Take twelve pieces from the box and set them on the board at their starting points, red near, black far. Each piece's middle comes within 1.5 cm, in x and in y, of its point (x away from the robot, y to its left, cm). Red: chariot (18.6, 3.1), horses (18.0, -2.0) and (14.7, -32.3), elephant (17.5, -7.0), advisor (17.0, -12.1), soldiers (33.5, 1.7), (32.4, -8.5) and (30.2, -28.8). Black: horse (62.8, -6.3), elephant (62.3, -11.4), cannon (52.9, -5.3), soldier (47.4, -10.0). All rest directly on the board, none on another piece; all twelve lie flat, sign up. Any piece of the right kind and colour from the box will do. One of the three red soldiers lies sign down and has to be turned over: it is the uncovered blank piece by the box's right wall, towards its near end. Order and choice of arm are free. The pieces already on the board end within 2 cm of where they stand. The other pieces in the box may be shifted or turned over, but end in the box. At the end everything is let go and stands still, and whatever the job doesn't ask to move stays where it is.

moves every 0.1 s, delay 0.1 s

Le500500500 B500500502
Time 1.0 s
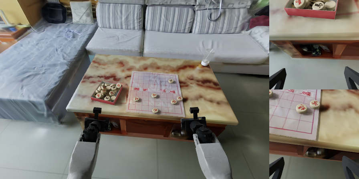C547 R586686358510559580599485498089e574658206 L443690360494563577599513497089e447658209 E500547

R501498500 L502500500500501500500e499500500
R501498500 L504498502501502500500e496500501
R501498500 L506495505502503501500e494500503
L507493507502504501500e492499504
L509491509502505501500e490499506
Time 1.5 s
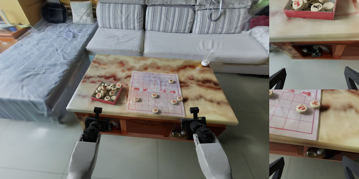C547 R586686358510559580599485498089e574658206 L444689361496562578599514494089e446658210 E500547

L509488512503506501500e487499507
L511486513504507501500e486498508
L512485513505507502500e484498508
L513485512505508502500e482497509
L515485512504509502500e480496510
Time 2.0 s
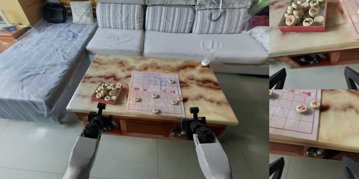C547 R586686358510559580599485498089e574658206 L450683366504557582597517484089e439657214 E500547

L514484512504510503500e479495512
L515483513505510504500e477494513
L516483512505511504500e476493513
L516485510504512504500e475492513
L514486508504512504500e474491513
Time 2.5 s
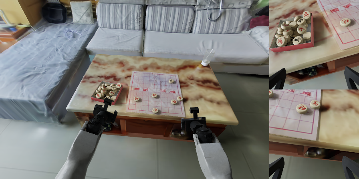C547 R586686358510559580599485498089e574658206 L460675372517551584592523468089e429654219 E500547

L514487507504512504500e472490514
L514489505503512504500e471488514
L513490503503513505500e471487514
L510492502503513506500e470485514
L509494500503513506500e469484513
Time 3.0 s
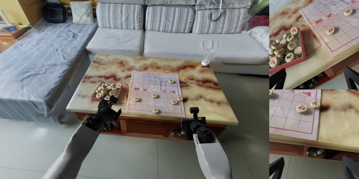C547 R586686358510559580599485498089e574658206 L469670373532548582581531450089e416649226 E500547

L507496498502513506500e469482513
L504498496501513506500e469481513
L501500494500513507500e469479512
L498502492500513507500e468478511
L495504490500513507500e468476510
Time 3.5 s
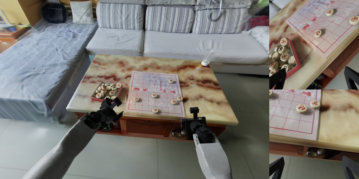C547 R586686358510559580599485498089e574658206 L474669370546551573563540433089e402640232 E500547

L491506489499513508500e469475509
L487508488498512508500e469474508
L483508487498511508500e469472507
L479509485498511508500e470471505
L475510484497511508500e471470503
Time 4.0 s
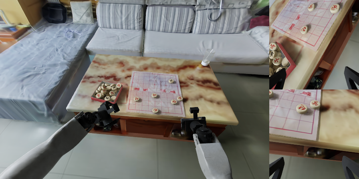C547 R586685358510559580599485498089e574658206 L471674363554559560541544420089e387627236 E500547

L471510483496510508500e472469502
L468510482496509508500e473468501
L465510481496508508500e473468499
L462510479495508508500e475468498
L459509478495508508500e476468496
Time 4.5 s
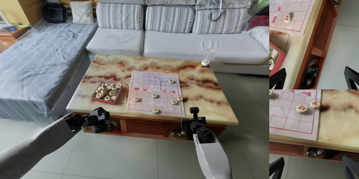C547 R586685358510559580599485498089e574658206 L458680352555570545520541411089e374613237 E500547

L457507478495507507500e477467495
L455507477494506507500e479467494
L453506476493505507500e480468492
L452504476494504507500e482469491
L452503475494504507500e483469490
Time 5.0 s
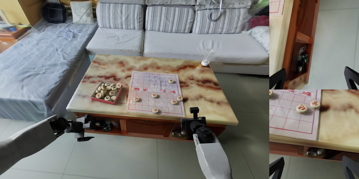C547 R586685358510559580599485498089e574658206 L438685339551581530504532406089e364597234 E500547

L453502473494504506500e484470489
L454499474494503505500e486471488
L454498474494502505500e487472487
L454498473494501505500e489473487
L456498473494501505500e490474486
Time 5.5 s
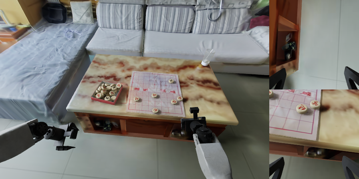C547 R586685358510559580599485498089e574658206 L416686325544588517496522402089e357583229 E500547

L458497473494501504500e491476486
L461495474494501504500e492477486
L462494475495500504500e493478486
L465494475495500503500e494480486
L469494476495500502500e495482486
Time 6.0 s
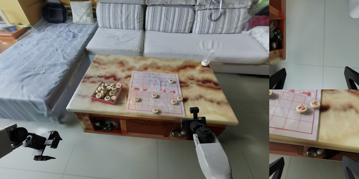C547 R586685358510559580599485498089e574658206 L396685312538592507493511401089e353572222 E500547

L472495477496500502500e496484487
L474495478496500502500e497485488
L476496479496500502500e497486489
L480495483497499501500e498488490
L483495486497499501500e498490492
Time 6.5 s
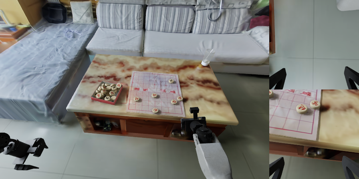C547 R586685358510559580599485498089e574658206 L384683301535594500492503400089e351565216 E500547

L486496487e499492493
L489498488e499494494
L493500490498500500500e499496496
L496500495e500499498
Le500500500
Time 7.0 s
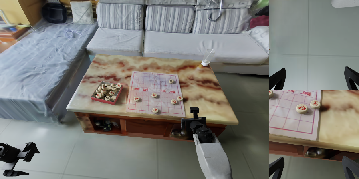C547 R586685358510559580599485498089e574658206 L377681295534594497493499400089e350561213 E500547

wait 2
L501501499
L501501499
hold
B505499498
B510499497
B515498496
B518498496
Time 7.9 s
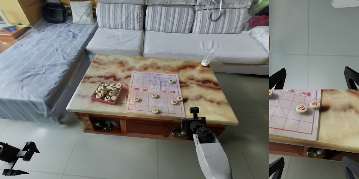C547 R586685359510559580599485498089e574658207 L377681296534594497493499400089e350561214 E500547

B519497496
B519496496
B520496496
B520496495
B520496495
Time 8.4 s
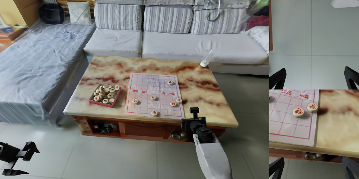C547 R589682361509559580599485500089e579654209 L381677296534594497494499400089e355557213 E500547

B520496495
B519496496
B519496496
B519496496
B519496496
